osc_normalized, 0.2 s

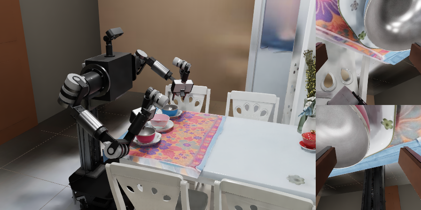R 303 -250 115, -35 27 -90, -50 -86 -6, 56. L 391 279 144, -31 32 -90, -81 -58 7, 73. Camera 940 -1681 836, -32 88 -34, 94 34 0

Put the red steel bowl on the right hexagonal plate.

[-0.001, 0.008, 0.153, -0.006, 0.007, 0.010, -1.00, 0.000, 0.000, 0.000, 0.000, 0.000, 0.000, -0.98]
